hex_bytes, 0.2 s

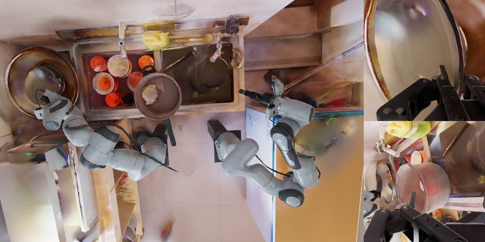R 318 1139 -56, -73 63 27, 60 77 -19, 88. L -844 1391 -97, -43 81 40, 64 59 -50, 17. Camera 1525, 0 98 -18, 100 0 0

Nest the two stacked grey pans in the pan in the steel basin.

8008008008008008000018027FA7FA7FF80C814FED
